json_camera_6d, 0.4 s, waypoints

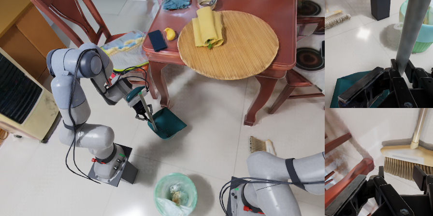R 825 338 1148, -7 -24 97, -25 95 21, 50. L -70 79 1273, 64 76 11, -72 64 -24, 19. Camera 1498, -15 -49 -86
{"right": {"position": [0.825, 0.338, 1.148], "rotation": [0.967, 0.222, 0.128, -0.245, 0.945, 0.214], "gripper": 0.050}, "left": {"position": [-0.070, 0.079, 1.273], "rotation": [0.260, -0.072, -0.963, -0.725, 0.644, -0.244], "gripper": 0.019}}

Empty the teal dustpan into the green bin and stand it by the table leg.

{"right": {"position": [0.825, 0.338, 1.148], "rotation": [0.967, 0.222, 0.127, -0.245, 0.945, 0.214], "gripper": 0.050}, "left": {"position": [-0.081, 0.110, 1.357], "rotation": [0.255, -0.153, -0.955, -0.650, 0.704, -0.286], "gripper": 0.000}}
